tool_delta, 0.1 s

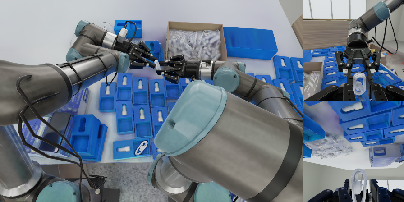R 46 640 475, -91 30 28, -29 0 -96, 42. L 16 620 487, 91 30 -29, -30 0 -95, 27. Camera 849, 1 90 44, 100 -1 0

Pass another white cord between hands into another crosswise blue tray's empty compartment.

R500500502500500500500 L500500500500500500473
